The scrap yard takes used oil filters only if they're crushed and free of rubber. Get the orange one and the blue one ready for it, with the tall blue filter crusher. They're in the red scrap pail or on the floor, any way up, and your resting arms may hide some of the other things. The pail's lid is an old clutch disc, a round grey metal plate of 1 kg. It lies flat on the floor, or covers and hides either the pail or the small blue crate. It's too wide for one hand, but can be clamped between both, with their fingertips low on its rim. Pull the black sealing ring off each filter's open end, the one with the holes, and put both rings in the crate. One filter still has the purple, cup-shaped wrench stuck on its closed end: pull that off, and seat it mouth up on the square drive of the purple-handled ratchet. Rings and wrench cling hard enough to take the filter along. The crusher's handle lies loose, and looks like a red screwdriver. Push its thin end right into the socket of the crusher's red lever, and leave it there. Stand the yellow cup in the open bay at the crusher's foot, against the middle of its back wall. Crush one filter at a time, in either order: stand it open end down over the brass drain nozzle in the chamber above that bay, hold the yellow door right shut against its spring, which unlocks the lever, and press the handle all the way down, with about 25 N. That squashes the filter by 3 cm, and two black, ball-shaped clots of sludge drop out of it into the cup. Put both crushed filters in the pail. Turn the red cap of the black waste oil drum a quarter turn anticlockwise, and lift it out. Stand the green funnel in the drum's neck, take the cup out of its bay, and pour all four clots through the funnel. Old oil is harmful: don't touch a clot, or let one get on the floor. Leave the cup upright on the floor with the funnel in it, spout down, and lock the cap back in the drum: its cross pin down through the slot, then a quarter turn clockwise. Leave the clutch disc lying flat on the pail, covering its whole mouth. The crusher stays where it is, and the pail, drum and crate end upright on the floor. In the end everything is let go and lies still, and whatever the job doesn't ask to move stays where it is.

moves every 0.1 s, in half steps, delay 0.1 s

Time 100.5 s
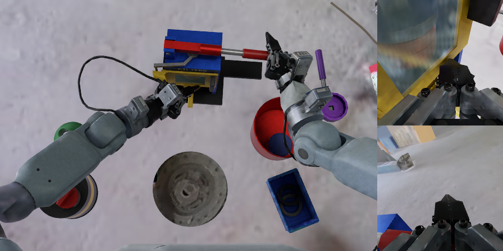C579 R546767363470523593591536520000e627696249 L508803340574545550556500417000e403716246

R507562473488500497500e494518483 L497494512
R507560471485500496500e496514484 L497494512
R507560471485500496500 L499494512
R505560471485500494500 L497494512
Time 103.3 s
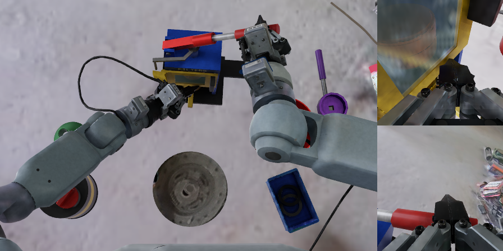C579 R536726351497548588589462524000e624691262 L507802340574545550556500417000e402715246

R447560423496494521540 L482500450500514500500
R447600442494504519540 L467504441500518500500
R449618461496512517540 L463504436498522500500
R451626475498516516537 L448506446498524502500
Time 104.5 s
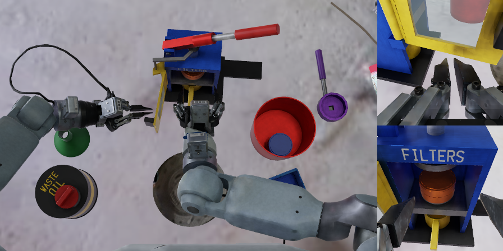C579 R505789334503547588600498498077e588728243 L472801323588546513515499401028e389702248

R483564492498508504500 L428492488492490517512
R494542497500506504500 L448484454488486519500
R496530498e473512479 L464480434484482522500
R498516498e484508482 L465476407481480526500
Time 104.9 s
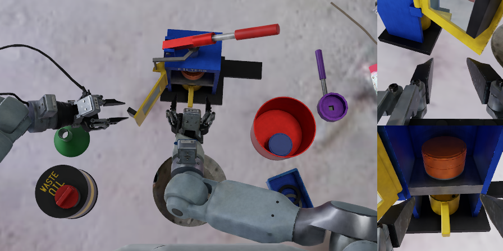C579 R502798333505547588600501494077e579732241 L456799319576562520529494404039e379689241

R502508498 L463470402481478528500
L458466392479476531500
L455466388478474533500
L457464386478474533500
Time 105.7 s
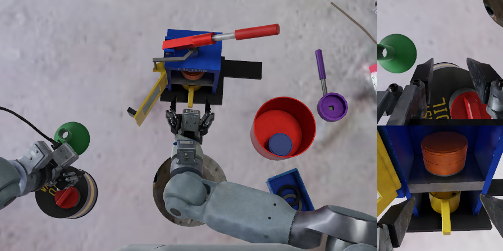C579 R502799332505547588600500494077e578732239 L429787280524595518571496429039e366651223

L464474412483480526500
L475482438488486519500
L491490457491492509500
L496496480494496505500
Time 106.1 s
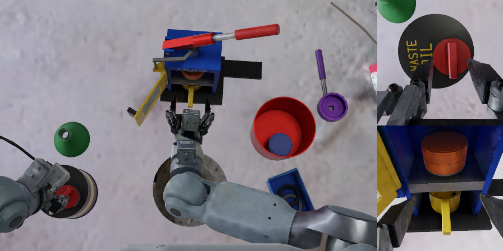C579 R502799332505547588600500494077e578732239 L423783267508599511579500438039e366643221

L499500488
L504500496
L504500498
L504500498
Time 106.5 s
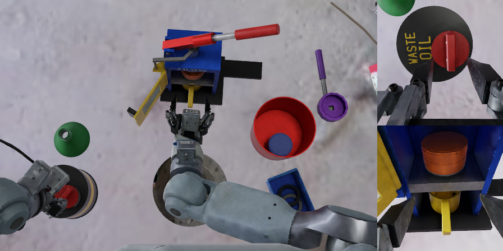C579 R502799332505547588600500494077e578732239 L423783266507599510579500439039e366643221

hold
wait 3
R502498522 L500518500
R503496546502502502500 L502536504502496500500
R507492562 L500546502
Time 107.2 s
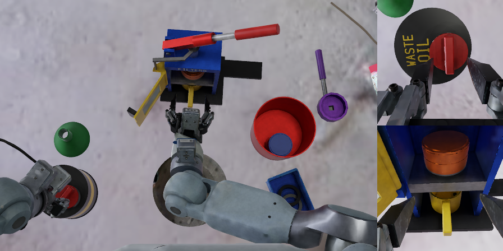C579 R502799336505547588600501494077e577732240 L424786267508599511579501439039e366646222

R507494560 L500548496498496500500
R508496555 L496532498
R506496554 L496516498
R506496554 L496506498500498500461
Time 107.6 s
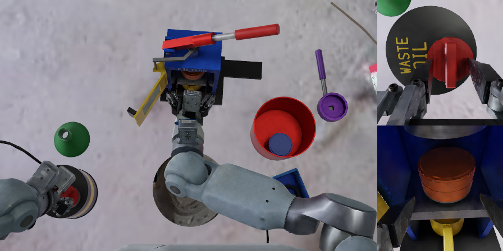C579 R502799346505547588600501493077e575731245 L424792267507599511580500441039e366652223

R506496554 L498502496500500500461
R506496534502502500460 L498502496500500500473
R506496513502502500460 L496502496500500500489
R502498502500500500460 L496502496498500500489
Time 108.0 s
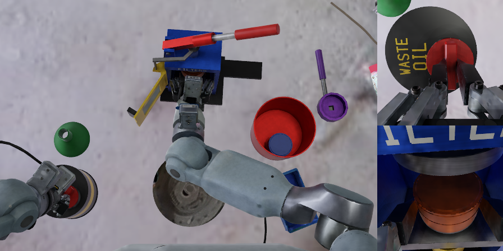C579 R503798353506546588600501493067e574731249 L424792267508599511581500441012e366653224

R500498502500500500460 L496502496498500500489
R500484502500500500460 L496502498500488500490
R502470502e516492514 L498502498500476500490
R499474492e517494508 L496502496498454502490
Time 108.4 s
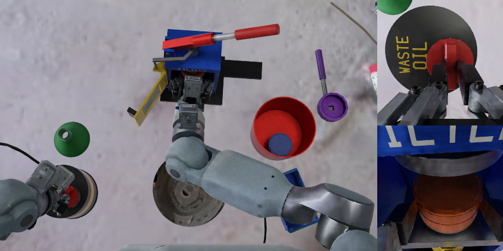C579 R503798353506547588600501493067e574730248 L424792267508599511584500446012e366653224

R496484478 L496500496498436500490
R490490451 L498500496500428500490
R492492428 L498500496500424502490
R487494421 L498500496500424500490
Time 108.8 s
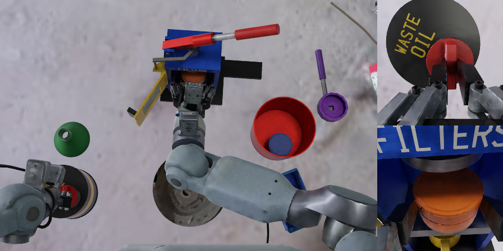C579 R504795346507546588600500492067e577730247 L423792267501599513600500493012e366655224

R487492425 L498502496500424500490
R490492449 L498502498498424500490
R494494468e503506470 L500500496498424500490
R497494488e499506476 L500500498500432500490
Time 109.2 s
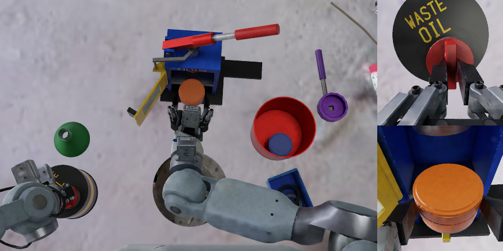C579 R502794333506546588600501493067e579732241 L423792267493599511583500556012e366660225

R499498494 L500500498500440500490
R498494502 L500500498500458500490
R496492502 L500500498500476500490
R496492502 L500494500500490500490
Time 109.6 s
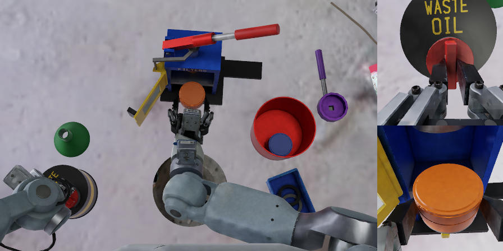C579 R502795332506547588600501493067e579732238 L423792266490599508561500579012e367662225

R496494502 L500486500
R498496502 L500460500
R498496502 L500440500
Re497502490 L502460500
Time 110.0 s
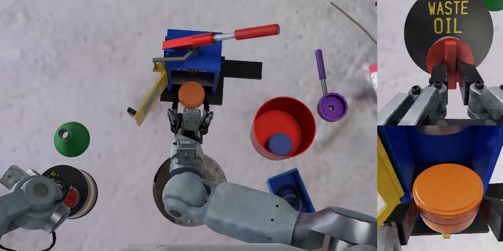C579 R502794332506547588600501493067e579732238 L422785265489599507560501580012e366660225

Re497502490 L507486507
L502496504
L502496504
L503498506
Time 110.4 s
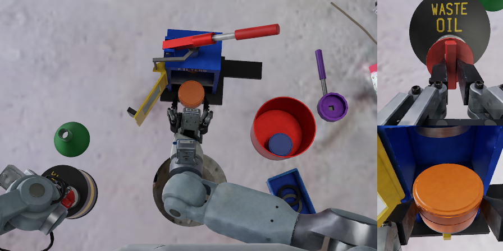C579 R502794332506546588600501493067e579733237 L423784265490599507560500580012e366657224

L501498506
L500498504
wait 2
R517500494494498501490 L487496513502500500490
R535500488488498499490 L477494527506500499490
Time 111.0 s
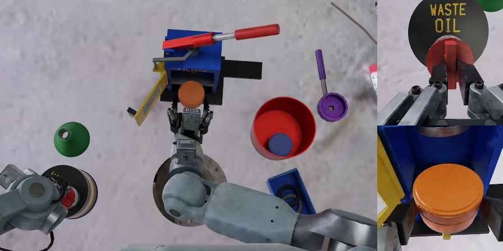C579 R502794332505548588600501494067e583731236 L423783266491599508560499580012e366655224

R580498479474498501490 L448498560512502503490
R607494468464496504490 L429502583515504504490
R627482469462496504490e622448460 L414522596515502508490
R623480466460496506490e612442459 L416544594513502513490
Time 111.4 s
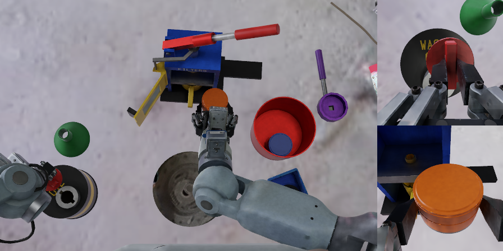C579 R523796325502569573600500497067e601724233 L411784282488598518562493578012e366655224

R627480466460498506490 L425578571505500509490
R629482469460496504490 L431600550496498504490
R628484471460496503490 L436616517486496498490
R632484475462496502490 L443622494479492492490
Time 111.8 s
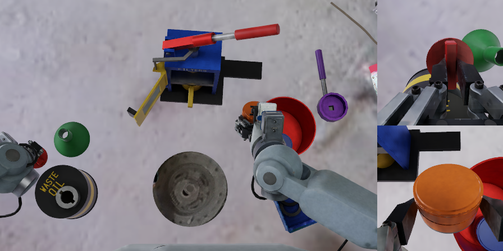C579 R549795315497589546600504499067e620710229 L399803292487598516563495578012e368668227

R594520495476498501490 L456608489483492494490
R558556514488500499490 L471592493490494497490
R521584508492500501490 L485564494494498499490
R515588512 L489540495
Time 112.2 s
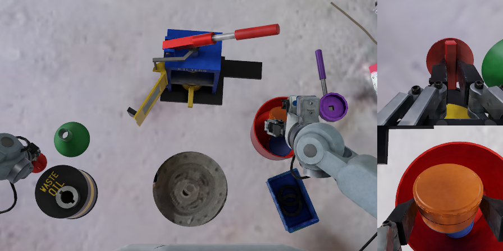C579 R561804315495594535600505501067e627703230 L394822291491599507560500580012e372680230

R506590513e475524529 L494518497
R508592513e474522533 L500508496
R512574515 L500504496
R509558509 L500504496
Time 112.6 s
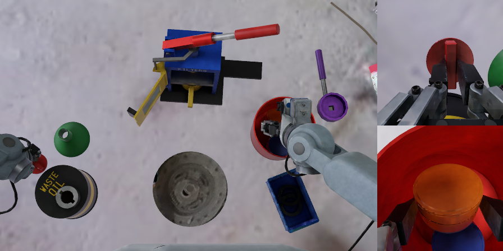C579 R561821318495594535600505501067e622708234 L393824291490599507560500580012e373682231

R509530507 L500502496
R510512501 L502502496
R506502503 L502502496
R504502502
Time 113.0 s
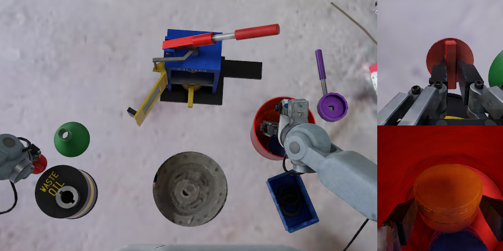C579 R561824318495594534600505501067e620710235 L393824291490599507560500580012e373682231

R504502502
hold
hold
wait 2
R500500500500500500514 L500500500500500500529
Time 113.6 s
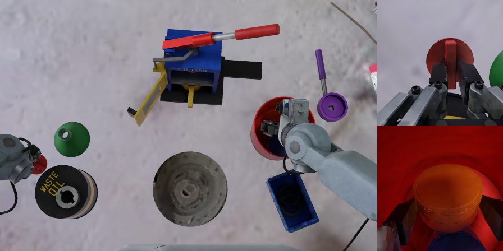C579 R562825318496594534600504500067e620710235 L393824291490599507560500580012e373682230

R500498500500500500509 L500500500500500500529
R500500500500500500507 L500500500500500500523
L500500500500500500507
R502486496e511486509 L500488500
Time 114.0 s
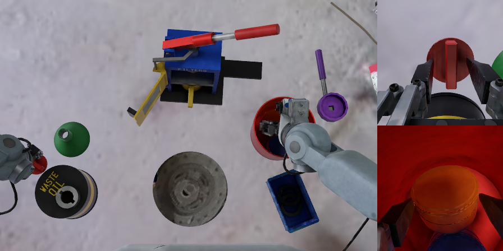C579 R561824318496594534600505500075e621709235 L393824290490599507560500580039e373682230

R501470494e519478508 L500478500
R501440492 L501452506502508502516
R496418486 L505432509504516502516
R496412486 L518446518506538499511
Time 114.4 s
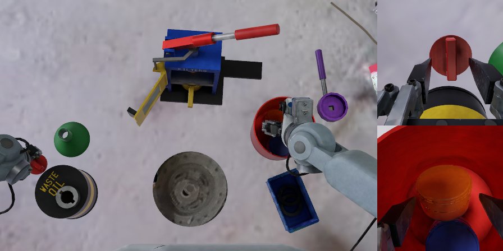C579 R563816317496594534600504500075e624705235 L393818290490599508563500578048e371678230

R494416485 L529470527506556499500
R494440487 L533482522506560499500
R493462491 L529482523506562499500
R497484492e509484511 L527482521506562501500
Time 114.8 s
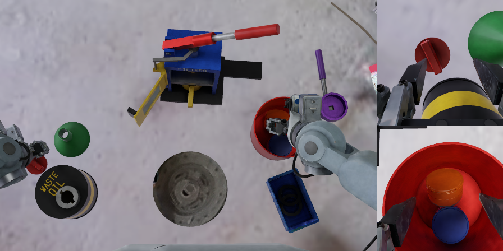C579 R562801315496594535600505500075e630698234 L400811295496599516592497540054e369672229

R500496496e508486515 L527480523506560501500
L527482521506560499500
L525482525506560499500
L523482524506560501500
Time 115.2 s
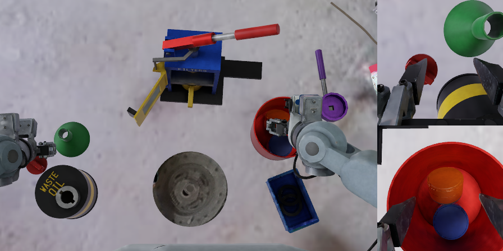C579 R562800314496594534600504500075e631696235 L406808299505598520600497494054e369670230

L523480526506560501500
L523482522506560501500
Re504490514 L523482526506560501500
Re504488516 L516484520506552501500
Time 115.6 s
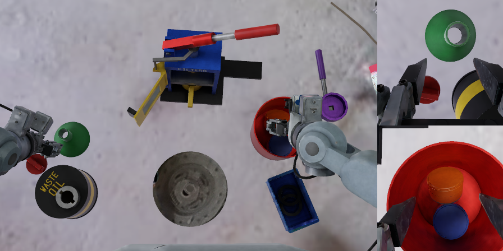C579 R562801314496594534600505500075e631696235 L411805303512597521589498454054e369669231

L515486522506544499500e500490520
L510490515502528500500e500492518
L502492514502516502500
L503496508502508500500
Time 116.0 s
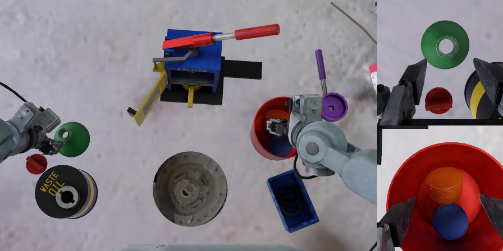C579 R562801314496594534600504500075e631695236 L414802306518597519571500430054e369668234

L500498504
L498498504
L498498504
L498498504
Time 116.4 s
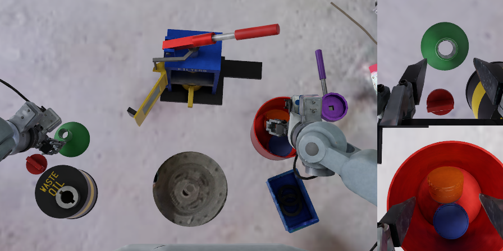C579 R562801314496594534600504500075e631695237 L415803306518597519571500429054e369668234

L498498504
L498498504
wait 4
L505524506
L509548511
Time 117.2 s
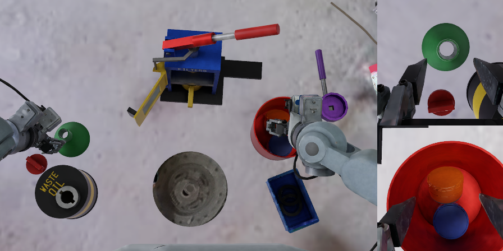C579 R562801314496594534600504500075e631695237 L415804308518596519571501429054e370670235

L513562507
L509562505
L502538502500500500460
L498514498500500500460
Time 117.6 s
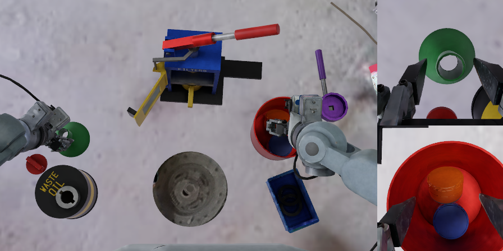C579 R562801314496594534600504500075e631695237 L417813310519596519571500429049e372676239

L496502496500500502460
L500502496498500502471
L500502496498500500471
L502502496500500500470
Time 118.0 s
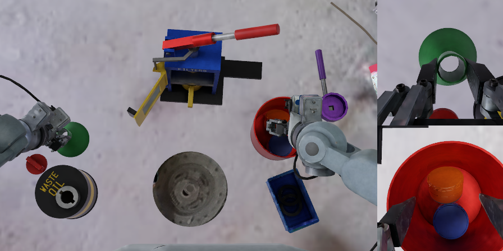C579 R562801314496594534600504500075e631695237 L417814310518596519571501429030e372677239

L502488496
L502474496
L500454502e488464497
L503438508e487456493
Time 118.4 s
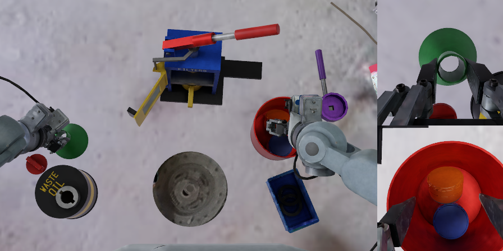C579 R562801314496594534600504500075e631695237 L416810308518596519571500429030e371674238

L503448506
L506466501
L506482501
L502490504
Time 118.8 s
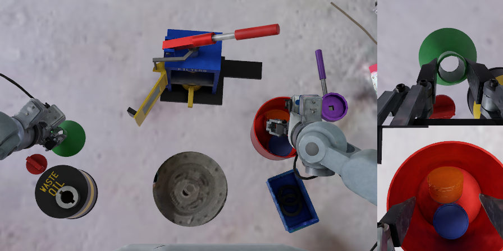C579 R562801314496594534600504500075e631695237 L416803309518596519571501429030e369669237

L502496502
hold
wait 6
R492494499502496504465 L504496500501498494490
R484486498507492507465 L510492499504496485490
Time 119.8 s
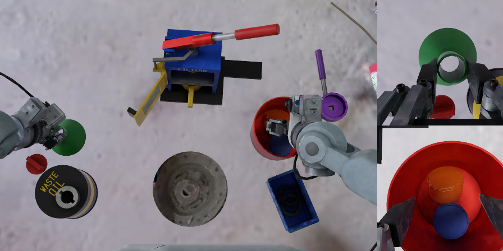C579 R561800314494594535600506501065e632693236 L418801310520596520571500430030e369667235

R469472495514484517475 L517484492509494473490
R452464489517478524492 L523478487512492462490
R448458486519474526500 L521470488511488458490
R442454484521472530500 L521466488511488456490
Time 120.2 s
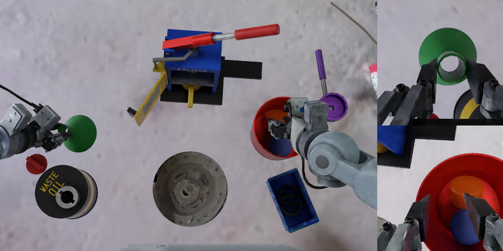C579 R552792315473585545596521518040e637687232 L424795309543585530573486433030e368664232

R444454484521472530500 L519458492511488456490
R448456486521472528500 L517454494509486455490
R446456486523472528500 L519444504507484453490
R450460488523472528500 L519440506505484453490
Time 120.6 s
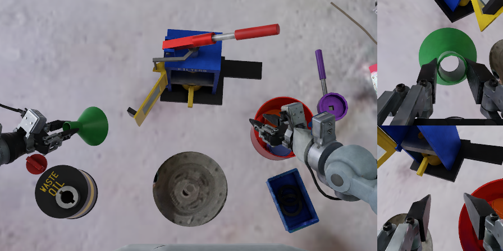C579 R538780313445567550583536543040e640681229 L430783310566562542571465439030e367662229

R450462488521472528500 L525434509505484455490
R453462491521474528500 L533432508503484453490
R451462493521474528500 L547430507505484451490
R449462492521472528500 L553432506505482453490
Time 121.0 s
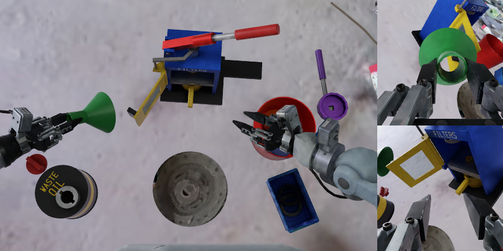C579 R526769311422543545562543566040e639683229 L437766314577533554562443446030e367664229

R449460496523474528500e478548504 L566438497505482453490
R450458500523474528500e473554507 L578442491507484451490
R449458498523474530500 L592454479507484451490
R452460499523474530500 L600464473509484453490
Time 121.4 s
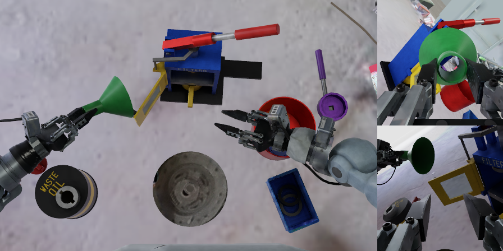C579 R513758308407517531536541584040e634692231 L452753314575503566546427450030e370673229

R450460502523474528500 L597474467509488457490
R450458504525474527500 L587482470508488463490
R454462505521478524500 L558490479505490475490
R462470506516482520500 L536496484502494486490e523548471
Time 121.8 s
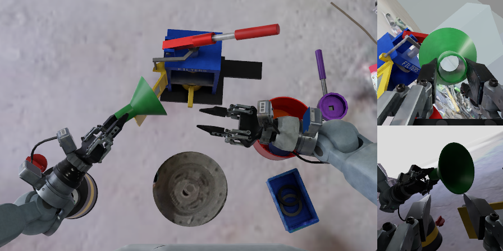C579 R502748306401493513510531595040e625703238 L469748309567479572530419449030e375688228

R474480505512488515500 L511500495501498494490e513526468
R485490508507494509500e471528507
R494498505e484516498 L498502500
R500504504
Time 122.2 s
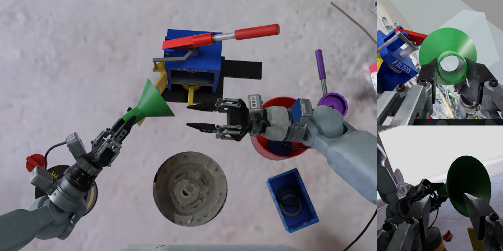C579 R498744307402483506501525597040e619709242 L471748309565477572528419449030e377692225

R502506500 L502502498
R500506500
R500504500
R500504500
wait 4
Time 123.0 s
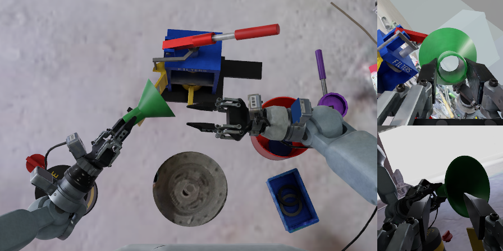C579 R498745307401484506502525597040e618710242 L471748308565477572528419449030e377692225

hold
R478496500
R456492503502500498500
R443484498
R444482500
R466488500500498502460
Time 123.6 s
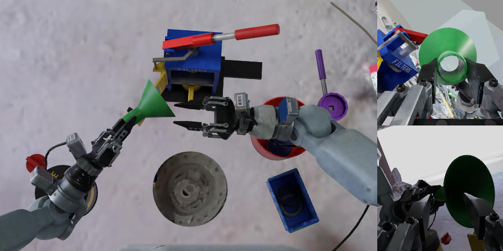C579 R488744308401485506503525597040e616711243 L471748308565477572528419449030e377692225

R490492499500498502460
R500498500502500500473
R500498500502500500492
hold
